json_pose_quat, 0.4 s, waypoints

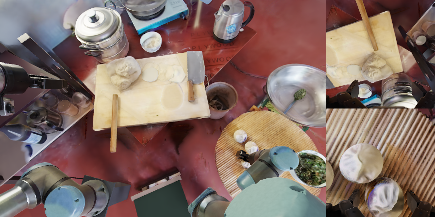R 312 -370 -49, 4 4 -100, 31 95 5, 80. L 370 370 410, 47 1 -88, 0 100 2, 87. Camera 181 -90 852, 34 19 -92, 22 -97 -12
{"right": {"position": [0.312, -0.370, -0.049], "rotation": [0.015, 0.159, 0.987, 0.020], "gripper": 0.080}, "left": {"position": [0.370, 0.370, 0.410], "rotation": [0.241, 0.003, 0.970, 0.007], "gripper": 0.087}}

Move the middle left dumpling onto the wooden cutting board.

{"right": {"position": [0.312, -0.369, -0.051], "rotation": [0.015, 0.159, 0.987, 0.021], "gripper": 0.058}}
